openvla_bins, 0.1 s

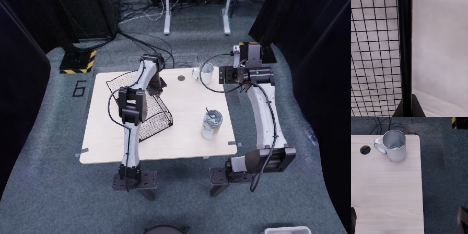R 239 -181 810, -2 -26 97, 100 -6 0, 97. L -99 -115 1047, 3 52 85, 86 -45 24, 3. Camera 949, -2 -49 -87

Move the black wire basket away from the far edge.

128 128 128 128 128 128 255 129 131 132 127 128 128 0
